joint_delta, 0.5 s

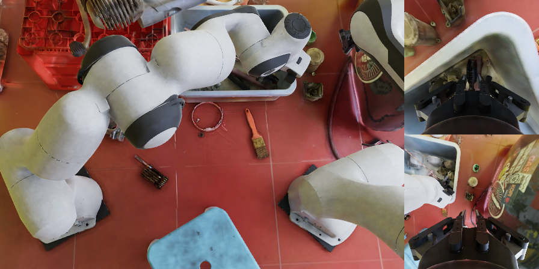R joints -24 -43 -25 -149 -17 108 -48, 339 -396 323, 0 1 -100, 21 -98 -1, 24. L joints -2 40 5 -94 5 134 15, 388 -217 66, 10 6 -99, -86 52 -5, 27. Camera -138 11 1185, 28 -3 -96, -1 -100 2

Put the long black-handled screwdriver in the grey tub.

R500500500500500500500501 L501507502502499504499511
